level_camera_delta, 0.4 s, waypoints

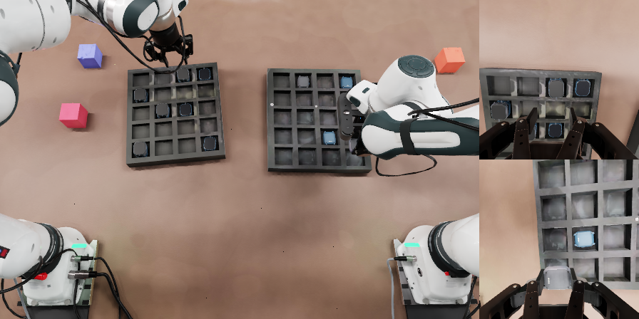R 325 919 381, -5 100 -7, 5 7 100, 45. L -208 891 651, 7 100 -3, 99 -6 13, 57. Camera 1028, -1 94 34, 100 1 0

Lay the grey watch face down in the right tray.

R524534490508496494460 L504561520504503508501
